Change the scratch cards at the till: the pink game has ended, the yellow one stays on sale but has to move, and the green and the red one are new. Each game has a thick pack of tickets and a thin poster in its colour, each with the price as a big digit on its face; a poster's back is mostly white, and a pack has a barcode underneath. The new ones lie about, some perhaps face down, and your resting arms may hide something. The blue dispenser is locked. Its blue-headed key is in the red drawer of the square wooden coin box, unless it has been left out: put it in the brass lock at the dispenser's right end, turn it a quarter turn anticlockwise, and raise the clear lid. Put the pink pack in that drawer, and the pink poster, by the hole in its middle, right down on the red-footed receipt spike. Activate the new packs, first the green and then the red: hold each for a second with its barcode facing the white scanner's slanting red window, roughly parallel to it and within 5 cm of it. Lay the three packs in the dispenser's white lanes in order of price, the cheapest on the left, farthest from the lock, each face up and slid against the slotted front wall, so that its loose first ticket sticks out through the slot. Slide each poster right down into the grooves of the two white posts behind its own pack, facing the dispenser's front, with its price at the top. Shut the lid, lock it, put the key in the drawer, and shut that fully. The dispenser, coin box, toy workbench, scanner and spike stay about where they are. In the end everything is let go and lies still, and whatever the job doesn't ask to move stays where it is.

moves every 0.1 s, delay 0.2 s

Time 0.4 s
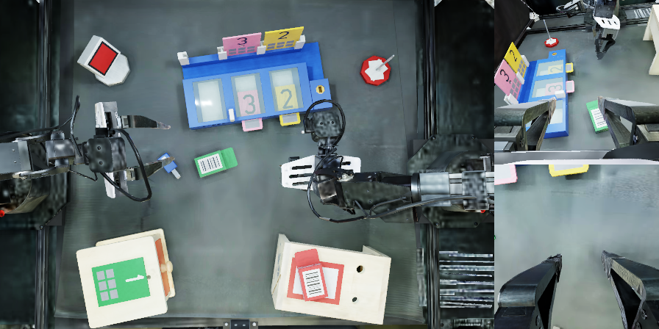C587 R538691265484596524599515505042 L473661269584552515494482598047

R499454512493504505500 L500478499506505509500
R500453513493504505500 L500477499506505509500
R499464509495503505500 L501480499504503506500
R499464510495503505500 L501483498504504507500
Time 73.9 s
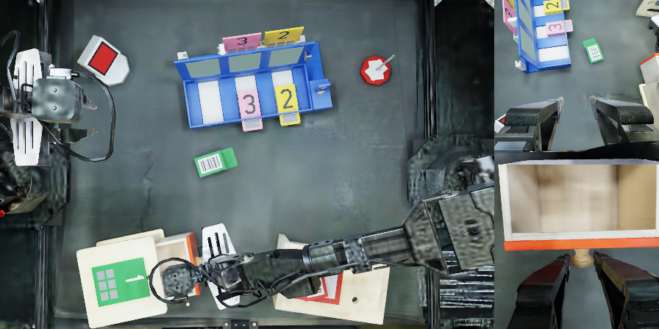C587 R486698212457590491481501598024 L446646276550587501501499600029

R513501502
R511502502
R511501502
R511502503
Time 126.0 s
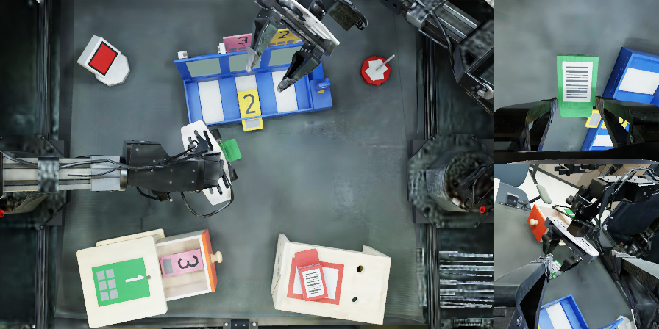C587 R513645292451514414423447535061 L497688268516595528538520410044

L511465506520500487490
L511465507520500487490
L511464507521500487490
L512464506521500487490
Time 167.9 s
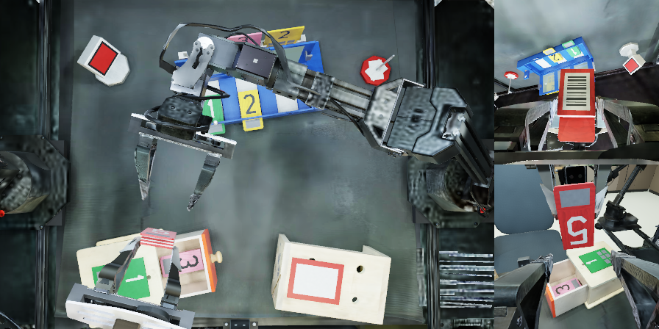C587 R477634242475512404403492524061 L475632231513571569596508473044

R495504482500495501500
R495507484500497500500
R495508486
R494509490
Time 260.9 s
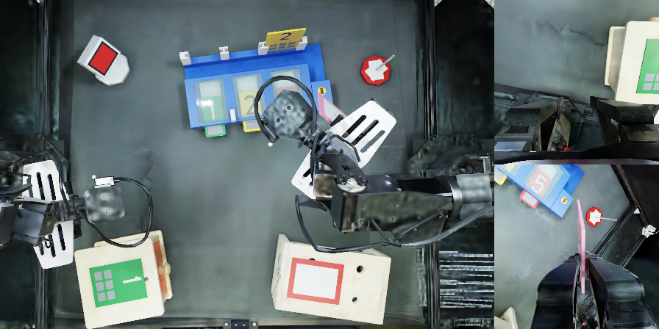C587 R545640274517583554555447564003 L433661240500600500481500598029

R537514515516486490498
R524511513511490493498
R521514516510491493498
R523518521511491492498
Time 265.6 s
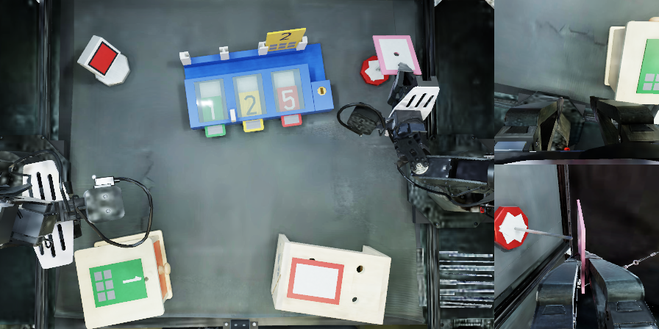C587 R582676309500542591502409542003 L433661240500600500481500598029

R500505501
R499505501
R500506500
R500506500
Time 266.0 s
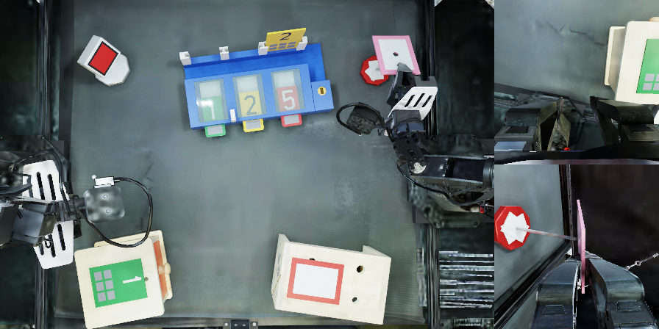C587 R582677310500541591501409541003 L433661240500600500481500598029

R499506500
R499507499
R500507499
R500507499
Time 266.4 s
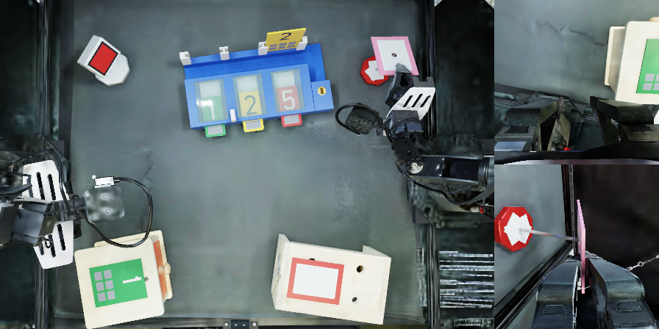C587 R582679310500541591501409541003 L433661240500600500481500598029

R499506499
R499507499
R499507499
R500508499
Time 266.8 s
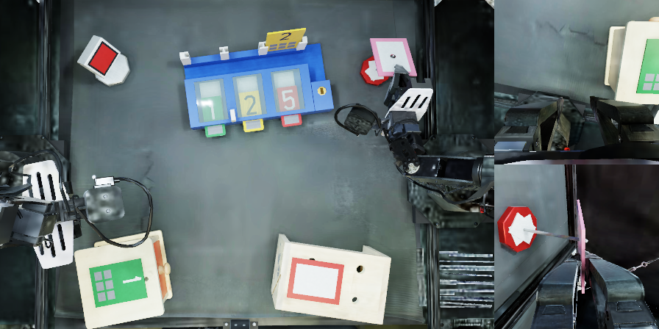C587 R582681310500541591501409541003 L433661240500600500481500598029

R499505499
R500505499
R500506499
R499507499
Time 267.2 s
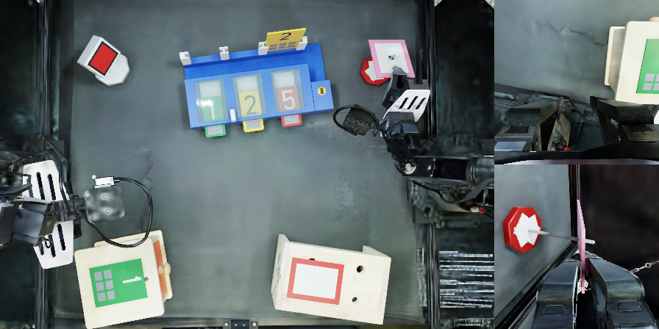C587 R582683310500541591501409541003 L433661240500600500481500598029

R500506499
R500506499
R500506499
R500507499
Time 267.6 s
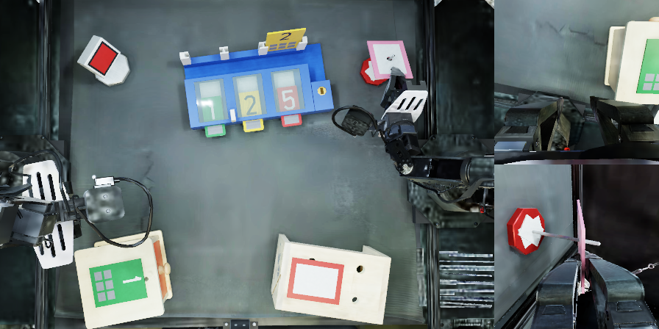C587 R582685310500541591501409541003 L433661240500600500481500598030

R500506499
R500506499
R500506499
R501507499
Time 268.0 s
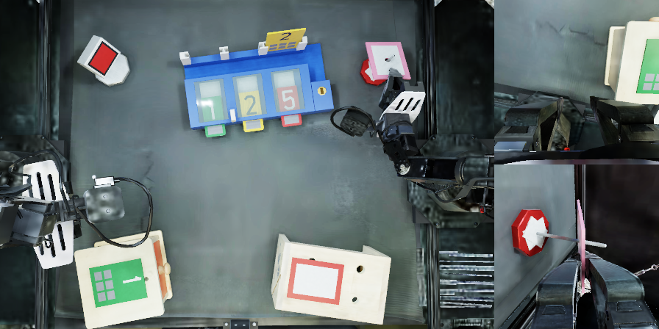C587 R581687310500541591501409541003 L433661240500600500481500598030

R501506499
R501506499
R501506499
R501507499
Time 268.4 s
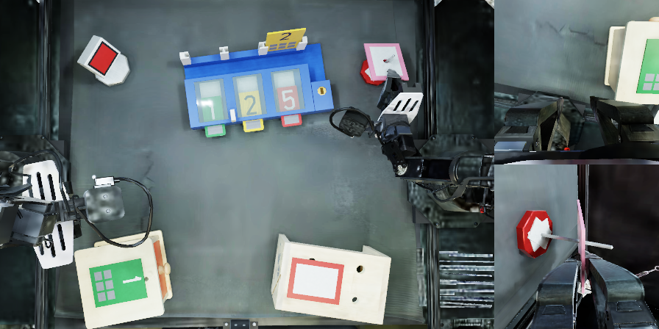C587 R581689310500541591501409541003 L433661240500600500481500598030

R501505499
R501506499
R502506499
R502507499
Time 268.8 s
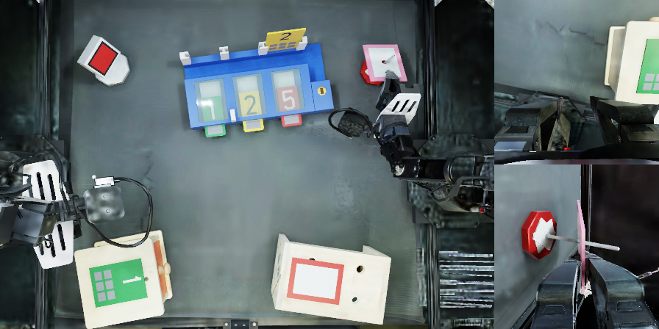C587 R581691310500541591501409541003 L433661240500600500481500598030

R502506499
R502506499
R501506499
R502507499
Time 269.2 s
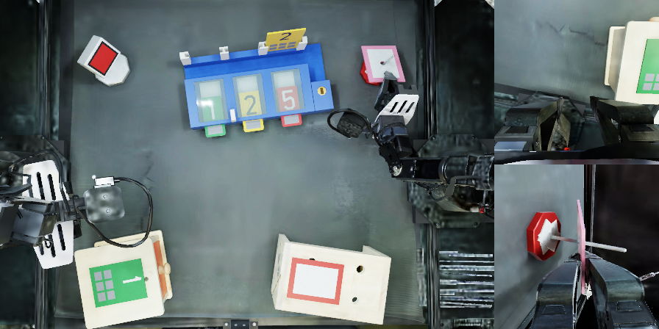C587 R581693310500541591501409541003 L433661240500600500481500598030

R502505499
R502506499
R501506499
R501507499501500500498
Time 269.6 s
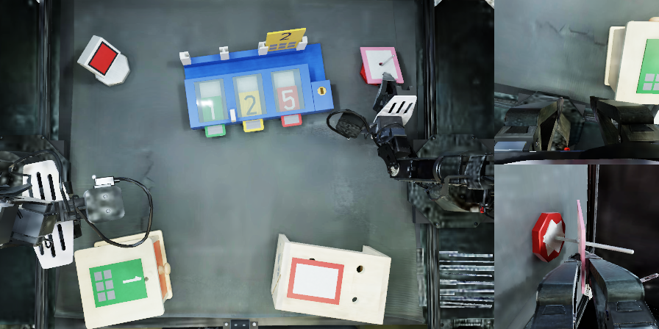C587 R581694310500541591501409541003 L433661240500600500481500598030

R501505499
R500504499
R499504499
R499504499
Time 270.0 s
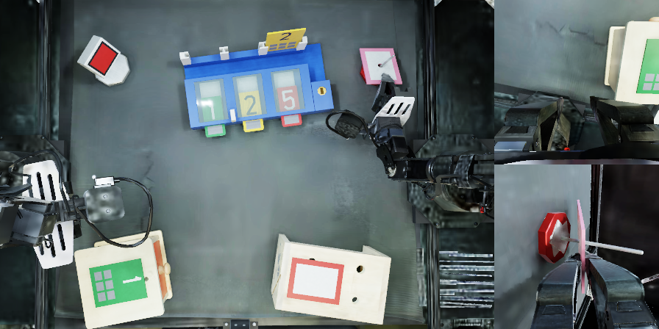C587 R582697310500541591501409541003 L433661240500600500481500598030

R499504499
R498503499
R498501499
R498500499
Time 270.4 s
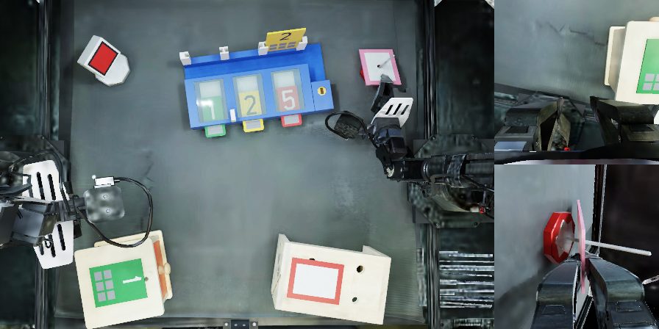C587 R582699310501541591500409541003 L433661240500600500481500598030

R497499499
R498499499
R498499499
hold
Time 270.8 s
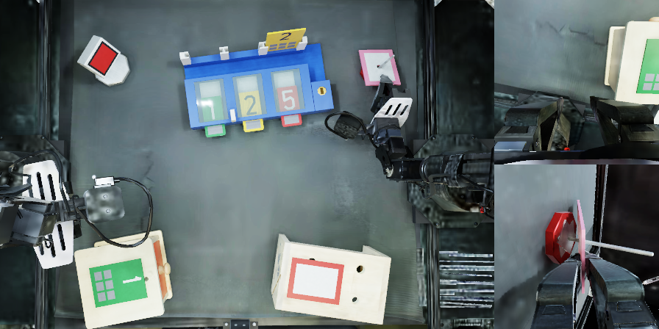C587 R582699310500541591500409541003 L433661240500600500481500598030

hold
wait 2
R499499500500500501518
R499499500500500501518
R500500500500500501513
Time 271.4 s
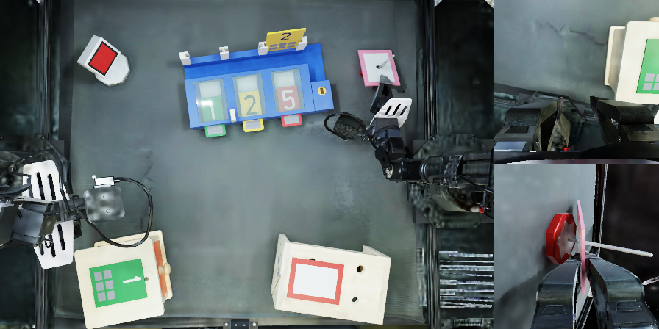C587 R581699310500541591500409541006 L433661240500600500481500598030

hold
hold
hold
hold
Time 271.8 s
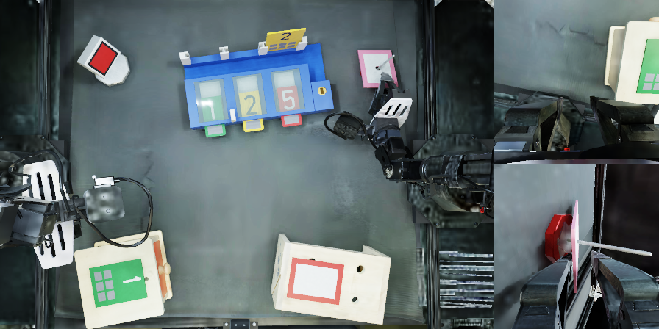C587 R581698310500541591502409541019 L433661240500600500481500598030

R500499497
R500497494
R500494488
R501492483
R501486482
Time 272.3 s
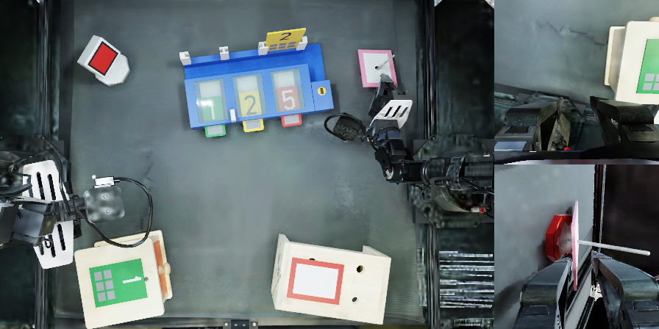C587 R581697308499541591502409541019 L433661240500600500481500598030

R502480484
R496475493496500499508
R491474501492500499508
R481477510486500500505
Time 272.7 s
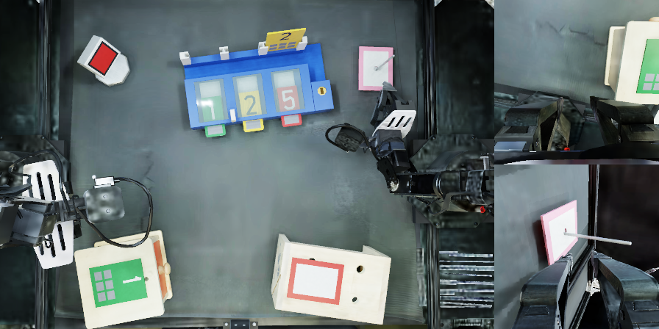C587 R579690303498543590500410543024 L433661240500600500481500598030

R473481515481500500500
R466484518479500501500
R463484518478500502500
R474489512486500502500
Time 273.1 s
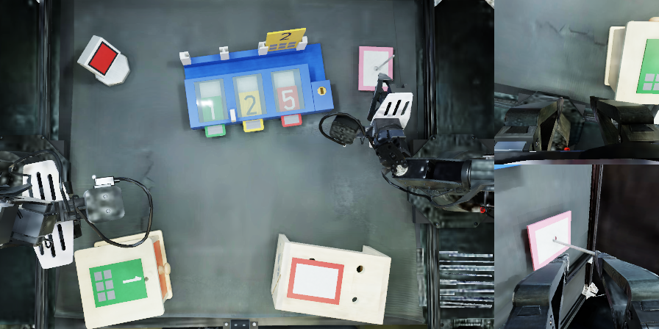C587 R570684307499562579496421562027 L433661240500600500481500598030

R473488513486500502500
R467487514482498501500
R474489513487499502500
R473489514486500503500
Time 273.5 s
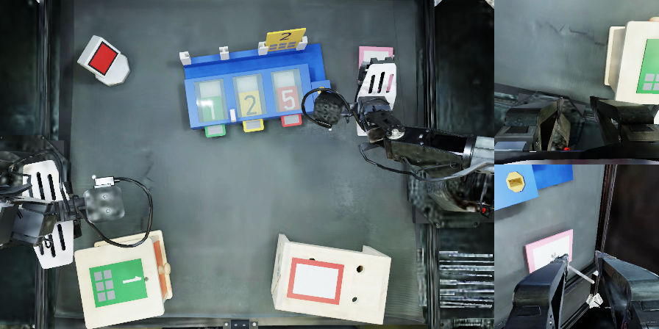C587 R562680310499576566495435575027 L433661240500600500481500598030

R467487515482499501500
R474490514487500501500
R474488515486501502500
R468487515483498501500
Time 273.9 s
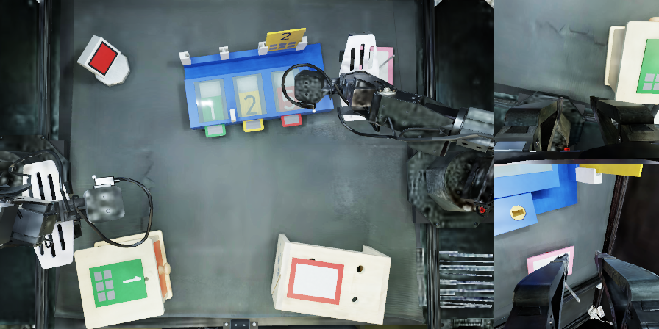C587 R554677313499585553494447585027 L433661240500600500481500598030

R474488514487499502500
R474487516486500502500
R468484517483499502500
R475487514488499502500
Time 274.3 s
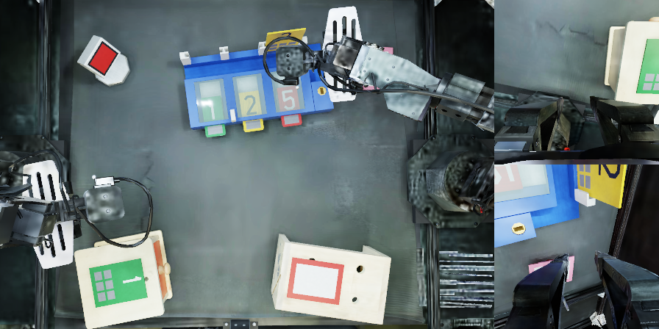C587 R544674317500594534491466594027 L433661240500600500481500598030

R475486515487500502500
R472485515486498502500
R477487514489499502500
R480489514490499502500
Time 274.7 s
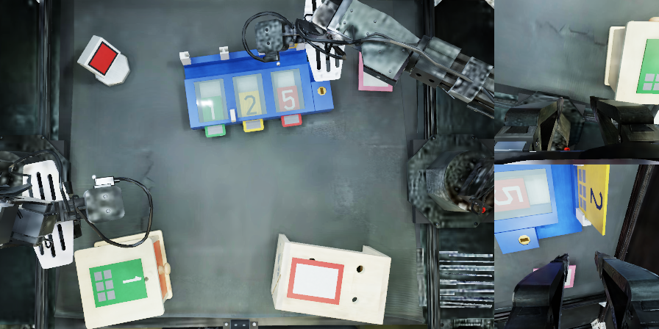C587 R536671320501599517490483598027 L433661240500600500481500598030

R480489512491499502500
R481488512491499502500
R487490510494499503500
R490494510496499503500
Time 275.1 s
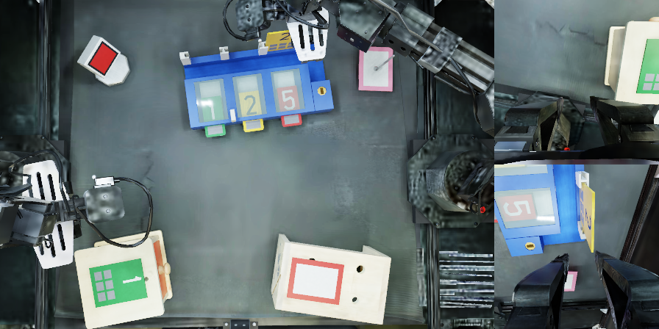C587 R531669322502600506490494599027 L433661240500600500481500598030

R491498508497499503500
R491499508498499503500
R492498508498499503500
R494498508499499503500
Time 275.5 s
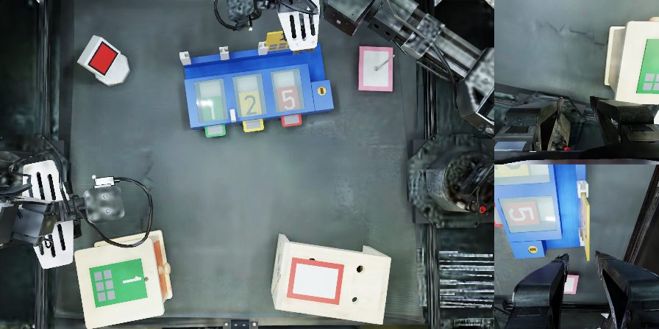C587 R528671323502600501489500599027 L433661240500600500481500598030

R496499507500499503500
R497499507501499503500
R497498506502499503500
R498497506501500503500
